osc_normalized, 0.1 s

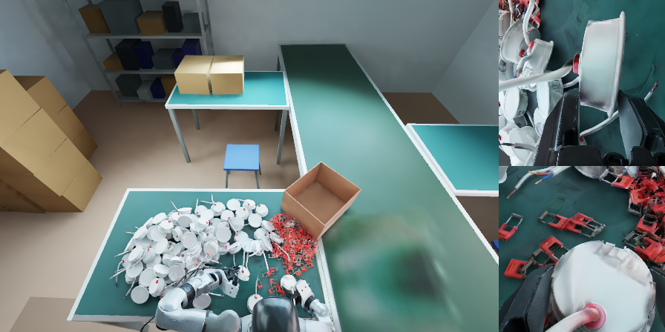R 195 -91 43, 67 59 -44, 66 -75 -1, 62. L 225 135 67, 43 -60 -68, -60 37 -71, 24. Camera -41 54 1085, 65 4 -76, 4 -100 -1

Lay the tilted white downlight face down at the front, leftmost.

[-0.021, -0.023, -0.004, 0.003, -0.009, -0.007, -0.25, -0.037, -0.002, -0.008, -0.028, -0.045, 0.025, 0.73]
